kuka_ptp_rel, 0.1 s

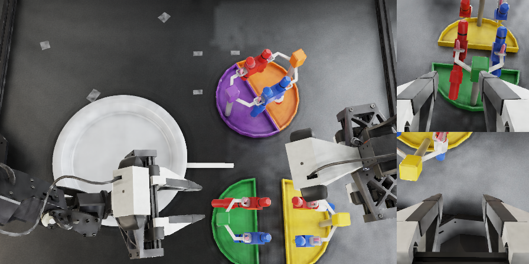R joints 11 -21 34 -1 77 3, -46 -228 183, 0 -2 -100, 99 15 0, 37. L joints -21 3 41 119 26 -135, -85 4 162, 8 -88 -46, -100 -10 1, 37. Camera -160 2 802, 28 0 -96, 0 -100 0

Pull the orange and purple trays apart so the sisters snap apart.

R: PTP_REL {A1 -1.85, A2 0.17, A3 -0.26, A4 0.14, A5 0.09, A6 -1.96}
R: GRIP(38.2)
L: PTP_REL {A1 0.64, A2 0.06, A3 -0.01, A4 0.00, A5 0.15, A6 -0.17}
L: GRIP(38.1)
